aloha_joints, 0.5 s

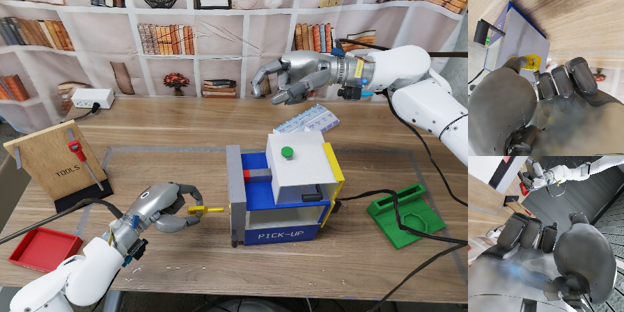R joints 13 -35 -69 -58 61 22 69, 538 5 426, -73 64 -24, -68 -70 20, 31, tips -56 -136 238, -53 -176 237, -21 -135 138, -1 -137 134, 13 -143 127. L joints 81 68 9 -122 3 -4 13, 447 142 162, 12 -70 -70, 99 14 3, 6, tips -57 158 213, -58 173 213, -33 154 123, -15 157 118, 1 164 112. Camera 107 65 789, 63 0 -78, 0 -100 0
[1.417, 1.188, 0.155, -2.121, 0.054, -0.078, 0.228, 0.06, -0.057, 0.158, 0.213, -0.058, 0.173, 0.213, -0.033, 0.154, 0.123, -0.015, 0.157, 0.118, 0.001, 0.164, 0.112, 0.230, -0.617, -1.204, -1.007, 1.059, 0.384, 1.213, 0.33, -0.056, -0.136, 0.238, -0.053, -0.176, 0.237, -0.021, -0.135, 0.138, -0.001, -0.137, 0.134, 0.013, -0.143, 0.127]

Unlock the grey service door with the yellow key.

[1.375, 1.145, 0.192, -2.135, 0.084, -0.047, 0.210, 0.00, -0.057, 0.157, 0.213, -0.058, 0.173, 0.213, -0.033, 0.154, 0.123, -0.015, 0.157, 0.118, 0.001, 0.164, 0.112, 0.230, -0.617, -1.204, -1.007, 1.059, 0.384, 1.213, 0.36, -0.055, -0.136, 0.238, -0.053, -0.176, 0.237, -0.021, -0.135, 0.138, -0.001, -0.137, 0.134, 0.013, -0.143, 0.127]
